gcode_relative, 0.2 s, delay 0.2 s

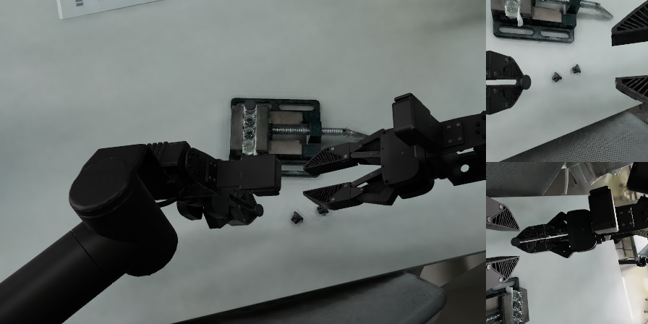R 413 -91 191, 16 81 -56, 96 -26 -12, 34. L 416 1 90, -8 -43 -90, -97 26 -4, 8. Camera 158 66 1095, 31 -7 -95, -22 -97 0

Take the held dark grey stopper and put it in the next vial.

T1 G91 G1 X-0.4 Y2.7 Z-3.1 A0.0 B0.0 C0.0 S34.2
T2 G91 G1 X0.1 Y-4.8 Z6.6 A-3.4 B0.5 C1.7 S0.0
